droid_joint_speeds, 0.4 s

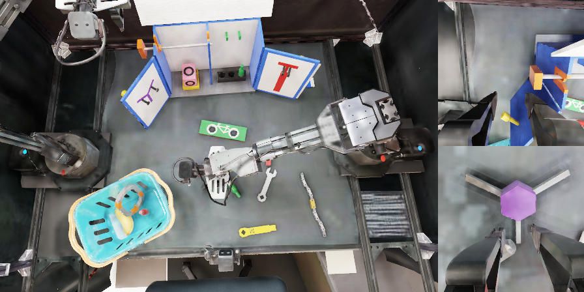R joints 9 33 -7 -1 63 12, -76 10 17, 0 0 -100, 100 -5 0, 26. L joints 55 -4 -8 0 101 140, 275 264 293, 0 -1 -100, 4 -100 1, 32. Camera -182 14 814, 25 -1 -97, -5 -100 -1

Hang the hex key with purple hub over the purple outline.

[0.00, 0.00, 0.01, 0.00, -0.01, 0.00, 0.64, 0.00, 0.00, 0.00, 0.00, 0.00, 0.00, 0.49]
